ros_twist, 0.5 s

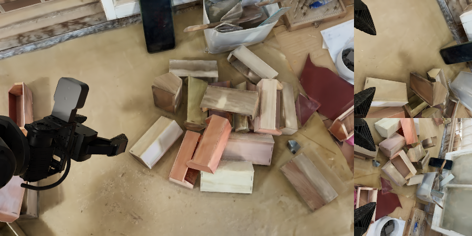R 266 -436 200, 73 34 -59, 41 -91 -1, 95. L 488 72 89, 35 -46 -82, -70 -71 10, 95. Camera 153 17 944, 33 -11 -94, -31 -95 0

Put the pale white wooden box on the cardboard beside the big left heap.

right_twist: {linear: {x: 0.000, y: 0.000, z: 0.000}, angular: {x: 0.00, y: 0.00, z: 0.00}}
right_gripper: {position: 0.095}
left_twist: {linear: {x: -0.113, y: -0.075, z: -0.009}, angular: {x: -0.06, y: 0.05, z: -0.39}}
left_gripper: {position: 0.095}
